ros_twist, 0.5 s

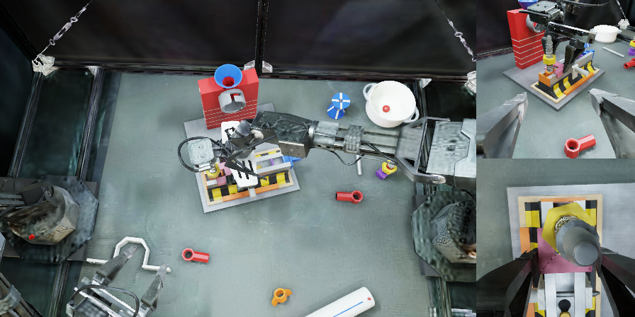R 116 67 76, -10 35 -93, 96 29 0, 47. L -101 197 184, 88 -47 -7, -47 -88 4, 58. Camera -180 24 943, 36 2 -93, 5 -100 0

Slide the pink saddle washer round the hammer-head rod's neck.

right_twist: {linear: {x: -0.004, y: 0.024, z: 0.001}, angular: {x: 0.00, y: 0.00, z: 0.00}}
right_gripper: {position: 0.004}
left_twist: {linear: {x: 0.000, y: 0.000, z: 0.000}, angular: {x: 0.00, y: 0.00, z: 0.00}}
left_gripper: {position: 0.059}
